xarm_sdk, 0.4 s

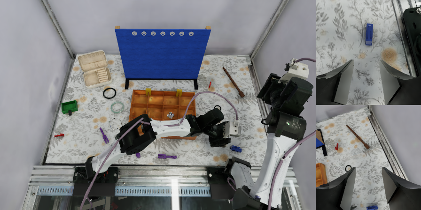R 249 -400 357, 87 -31 -38, -35 -94 -3, 47. L 147 -291 77, -17 -84 -52, -98 20 1, 47. Camera -176 25 981, 50 0 -87, 0 -100 0
right.set_servo_cartesian([248.7, -399.8, 357.3, -176.2, -67.5, -24.0])
right.set_gripper_position(435)
left.set_servo_cartesian([147.3, -291.5, 77.4, 178.7, -58.9, -100.2])
left.set_gripper_position(435)

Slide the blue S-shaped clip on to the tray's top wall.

right.set_servo_cartesian([249.5, -405.4, 374.0, -177.2, -71.5, -24.6])
right.set_gripper_position(433)
left.set_servo_cartesian([141.1, -297.0, 81.5, 180.2, -59.8, -103.1])
left.set_gripper_position(437)
